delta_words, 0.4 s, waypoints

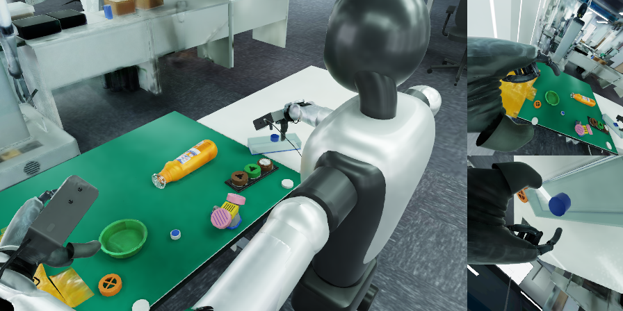R 173 810 1302, 0 100 2, -35 -2 94, 79, tips 37 87 126, 40 164 138, 23 110 67, 1 114 69, -21 114 67. L -255 431 432, 53 54 65, 73 9 -68, 96, tips 58 -62 138, 79 -167 139, 47 -101 73, 25 -111 71, 5 -114 70. Camera 886, 0 58 81, 100 0 0

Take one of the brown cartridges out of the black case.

R up 24 away 1 tipaway 0 open 5i500499500 L right 0
